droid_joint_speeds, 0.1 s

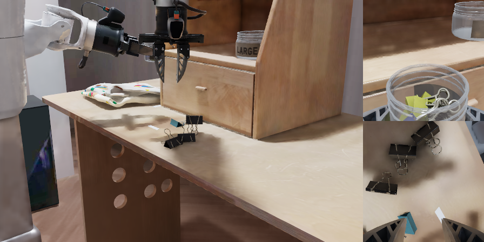R joints 37 -85 -60 -100 -55 -40 -9, 382 -44 132, 0 0 -100, -87 50 0, 29. L joints 111 -82 -86 -126 -1 29 -21, 436 95 180, 86 -43 -28, -45 -89 0, 50. Camera -197 -792 323, 61 74 -29, 77 -64 -1

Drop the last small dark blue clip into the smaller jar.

[0.00, 0.00, 0.00, 0.00, 0.00, 0.00, 0.00, 0.66, -0.79, -0.42, 0.31, 0.49, 0.29, 0.40, 0.49, 0.90]
